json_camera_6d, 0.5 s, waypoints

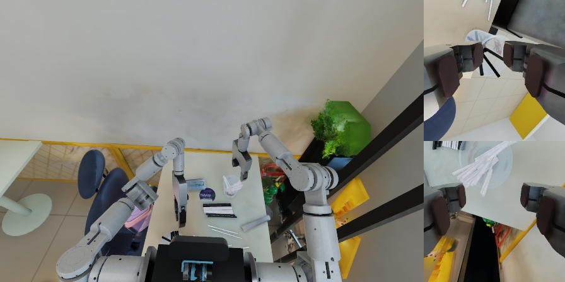R 177 203 1242, 5 56 83, -35 -77 54, 101. L -171 440 1023, -3 95 30, 37 29 -88, 44. Camera 1335, 3 -64 -77
{"right": {"position": [0.177, 0.203, 1.242], "rotation": [-0.935, 0.318, -0.159, -0.352, -0.766, 0.539], "gripper": 0.101}, "left": {"position": [-0.171, 0.440, 1.023], "rotation": [0.930, -0.081, 0.358, 0.366, 0.293, -0.883], "gripper": 0.044}}

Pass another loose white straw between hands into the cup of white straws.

{"right": {"position": [0.177, 0.203, 1.242], "rotation": [-0.935, 0.317, -0.159, -0.352, -0.765, 0.540], "gripper": 0.101}, "left": {"position": [-0.171, 0.440, 1.023], "rotation": [0.930, -0.082, 0.358, 0.366, 0.292, -0.884], "gripper": 0.047}}
